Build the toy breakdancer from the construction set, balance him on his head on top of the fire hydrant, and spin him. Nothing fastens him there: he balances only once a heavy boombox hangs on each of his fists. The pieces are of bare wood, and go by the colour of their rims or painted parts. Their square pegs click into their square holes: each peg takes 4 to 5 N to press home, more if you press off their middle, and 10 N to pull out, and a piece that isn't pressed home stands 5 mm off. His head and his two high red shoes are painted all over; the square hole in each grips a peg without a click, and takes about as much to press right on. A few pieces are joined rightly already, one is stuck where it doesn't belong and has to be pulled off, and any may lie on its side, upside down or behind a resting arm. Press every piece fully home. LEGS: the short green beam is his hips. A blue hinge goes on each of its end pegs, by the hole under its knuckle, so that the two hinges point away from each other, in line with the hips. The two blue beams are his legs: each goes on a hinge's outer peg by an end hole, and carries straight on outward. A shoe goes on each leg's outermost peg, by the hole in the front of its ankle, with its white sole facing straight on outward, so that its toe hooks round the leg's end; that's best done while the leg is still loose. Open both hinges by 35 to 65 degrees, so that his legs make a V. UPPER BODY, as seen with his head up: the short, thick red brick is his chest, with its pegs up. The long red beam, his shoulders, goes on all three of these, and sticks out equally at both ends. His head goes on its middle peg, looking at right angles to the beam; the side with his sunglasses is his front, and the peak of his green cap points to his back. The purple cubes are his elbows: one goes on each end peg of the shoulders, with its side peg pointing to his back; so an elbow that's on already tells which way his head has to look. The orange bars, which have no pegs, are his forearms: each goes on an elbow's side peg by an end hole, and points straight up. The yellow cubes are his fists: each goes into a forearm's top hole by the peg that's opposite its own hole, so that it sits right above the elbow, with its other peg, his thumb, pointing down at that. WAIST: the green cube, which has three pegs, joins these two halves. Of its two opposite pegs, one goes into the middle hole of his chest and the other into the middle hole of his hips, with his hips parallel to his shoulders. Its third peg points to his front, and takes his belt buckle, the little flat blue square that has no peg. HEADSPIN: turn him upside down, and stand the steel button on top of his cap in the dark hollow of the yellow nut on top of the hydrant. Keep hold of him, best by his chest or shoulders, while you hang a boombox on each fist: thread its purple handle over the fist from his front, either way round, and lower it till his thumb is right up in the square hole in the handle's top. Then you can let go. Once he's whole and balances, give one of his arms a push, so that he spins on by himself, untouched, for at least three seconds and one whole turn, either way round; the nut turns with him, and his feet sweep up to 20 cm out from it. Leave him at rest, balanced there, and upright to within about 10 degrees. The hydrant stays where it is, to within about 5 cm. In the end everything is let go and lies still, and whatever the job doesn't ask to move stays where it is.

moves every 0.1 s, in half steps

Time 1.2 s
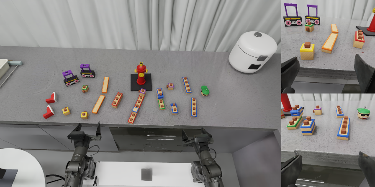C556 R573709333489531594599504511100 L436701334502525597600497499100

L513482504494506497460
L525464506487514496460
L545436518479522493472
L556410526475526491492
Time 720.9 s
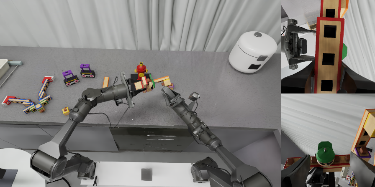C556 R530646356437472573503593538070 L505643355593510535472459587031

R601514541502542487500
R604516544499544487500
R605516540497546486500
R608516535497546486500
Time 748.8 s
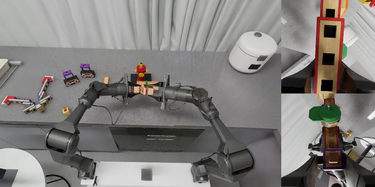C556 R512658361413533537491563423042 L500671372588538529504434575031

R474476467497486508490 L519514488499508501490
R474476467500486508490 L517514486499508501490
R474476467498486507490 L517514486499508501490
R475476466498488507490 L517514486499508501490
R475476466497488508490 L519514488499508501490
R474476467500486508490 L517514486499508501490
R474472464500486508490 L519516488497506503490
R474468461501486510490 L517520489496506501490
R472466460501486510490 L516524490494506503490
R471462458501484510490 L517526492494506503490
R470460457503484511490 L517528492494504503490
R471460456503484511490 L516530493493504504490
R471460456504484510490 L516530493493504504490
R471460456504484510490 L516528493494504503490
R471460456504484510490 L516528493494504503490
R471462456504484510490 L516530493493504504490
R471460456504484510490 L516530493493504504490
R471460456504484510490 L516528493494504503490
R471460456504484510490 L516528493494504503490
R471460456504484510490 L516530493493506504490
R471462456503484511490 L516530493493504504490
R471460456504484510490 L516528493494504503490
R470460457503484509490 L514528492493504504490
R470462457504484507490 L514528492494504506490
R470460457503484506490 L514528492493504507490
R470460457504484504490 L514528492493504507490
R470460457504484504490 L513528493493504507490
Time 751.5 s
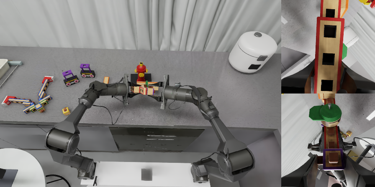C556 R512658361414535536493563422042 L500672372588539528505435576031

R471460456504484504490 L513528493493504507490
R472460457504484507490 L513526493494504506490
R472460457504484507490 L513526493494504506490
R472460457506486509490 L514526495494504506490
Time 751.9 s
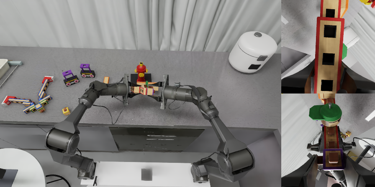C556 R512658361414536536494563422042 L500672372588540528505435576031

R474462459506486509490 L514526495494504506490
R474462459506484509490 L514526495494504506490
R474462459506484509490 L513526493496504504490
R474462459503486509490 L514526495494504503490
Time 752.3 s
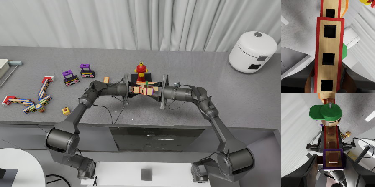C556 R511658361414536536494563423042 L500672372587540528506435575031

R474460459503486509490 L514526495494504503490
R474460459503486509490 L514526495493504504490
R475460460503486509490 L514526495493504504490
R481468469504490507490 L509522497494502503490
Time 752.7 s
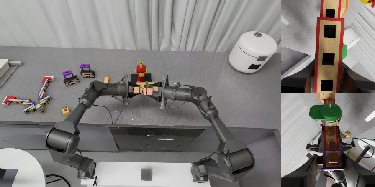C556 R511658361414536536494563423042 L500672372587540528506435576031

R486474474504492504490 L506520500
R488478479506494503490 L503518500497500503490
R488476479506494503490 L503518500
R492480483504494501490 L501516501
R495484486506496500490 L500514503
R497486489506498500490 L499514504
R499490493506498497490 L497512506497498503490
R503492497507500496490 L494510506
R501492496506500497490 L494510506
R501490496507500499490 L496510507
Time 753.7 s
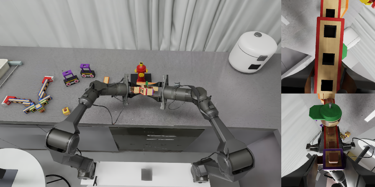C556 R511659361414537536495563422042 L500672372587541527507435576031

R502490493507498499490 L496508507
R502492493507498496490 L496508507
R502492493507498496490 L496508507
R502490493507498499490 L496508507
R500490494507498499490 L496508507
R500490494509498497490 L496508507
R502490493509498497490 L497508506
R502490493509498497490 L496506504
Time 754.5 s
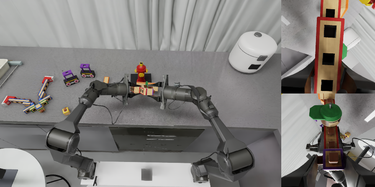C556 R511659361414537536495563422042 L500672372587541527507435576031

R500490492509498497490 L496504504
R500488492509498497490 L497506503
R500488492509498497490 L497504503
R500488492507498499490 L497504503
R500488492507498499490 L497504503
R500488492509498497490 L497504503
R500488492509498497490 L497504503
R500488492507498499490 L497504503
R500488492507498499490 L499504501
R500488492509498497490 L499504501
R500488492509498497490 L499504501
R500488492507498499490 L499504501
R500488492507498499490 L499504501
R500488492507498499490 L499504501
R500488492507498499490 L499504501
R500488492507498499490 L499504501
R503490494506498497490 L499502501501498499490
R503494497506500497490 L499500501
R503492497506500497524
R504490499506500500524
R504490499506500500520
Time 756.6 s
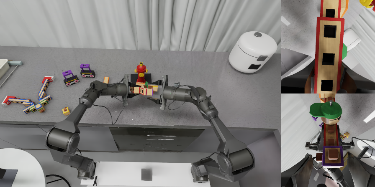C556 R511659360414537535496564423063 L499673372587542528507436576031

R503492500 L500494500
R504494501 L500492500
R504494501 L500492500
R504494501 L500492500
R504494501 L501492499
R504494501 L501494499
R503496503 L501494499
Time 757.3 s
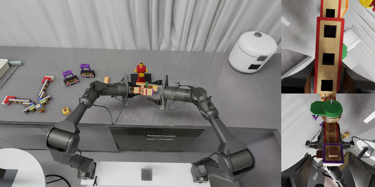C556 R511658360414537535497565424065 L499673372587542528506436576031

R503498503 L501494499
R503498503 L501494499
R503498503 L501494499
R503500503 L500494500
R503500506 L500494500
R501500504 L501494499
R503500503 L501494499
R503500506 L501494499
R503500506 L501494499
R503500506 L501494499
R501500504 L501494499
R501500504 L500496500
R503500503 L500496500
R503500506
R501500504
R503500503
R501500504
R501500504
R503500503
R503500503
R526492495
R547482485
